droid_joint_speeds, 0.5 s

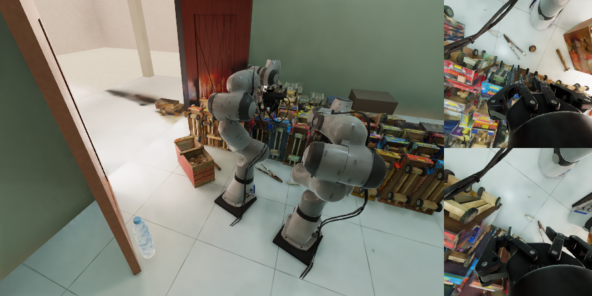R joints 16 -57 -2 -164 1 111 -34, 271 -122 300, 5 7 -100, -76 65 1, 87. L joints 3 -43 7 -139 4 96 -29, 320 269 409, 0 0 -100, -60 80 0, 33. Camera -813 -302 980, 63 53 -56, 65 -76 0

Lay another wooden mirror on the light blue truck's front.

[0.00, 0.00, 0.00, 0.00, 0.00, 0.00, 0.00, 0.01, 0.39, -0.42, 0.29, -0.21, 0.28, -0.18, 0.02, 0.62]
